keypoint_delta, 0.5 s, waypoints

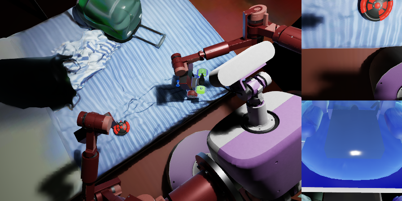R 252 1130 460, 43 90 -8, 16 1 99, 82. L -229 935 125, -1 100 -2, 84 1 54, 92. Camera 1246, 0 96 29, 100 0 0

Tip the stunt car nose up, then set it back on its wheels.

R531488514421523555408522474 L500500500500500500500500500
